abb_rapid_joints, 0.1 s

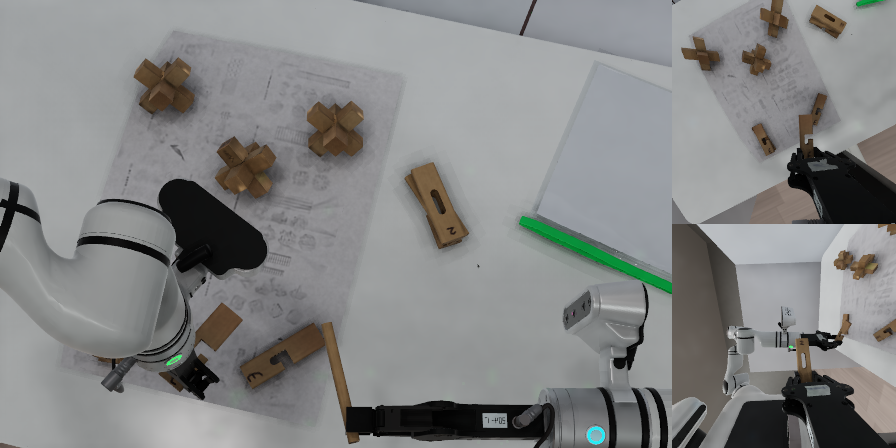R joints 27 100 -115 -47 136 97 -29, 212 -23 261, -25 97 0, 0 0 -100, 27. L joints -76 -76 -13 -104 -84 59 119, 227 158 107, -7 6 -100, -40 -92 -2, 27. Camera 157 -17 949, 28 7 -96, 26 -97 0
T_ROB_R: MoveAbsJ [27.2,99.6,-114.8,-47.1,136.4,97.1,-28.9], vmax, fine, tool0;
T_ROB_R: g_MoveTo 27.2;
T_ROB_L: MoveAbsJ [-76.0,-76.3,-12.7,-104.0,-83.7,59.4,119.0], vmax, fine, tool0;
T_ROB_L: g_MoveTo 26.8;

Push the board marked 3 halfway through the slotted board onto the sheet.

T_ROB_R: MoveAbsJ [22.4,101.7,-115.0,-51.2,135.2,91.9,-29.8], vmax, fine, tool0;
T_ROB_R: g_MoveTo 0.3;
T_ROB_L: MoveAbsJ [-81.3,-74.3,-15.8,-105.0,-91.6,64.9,126.5], vmax, fine, tool0;
T_ROB_L: g_MoveTo 0.0;
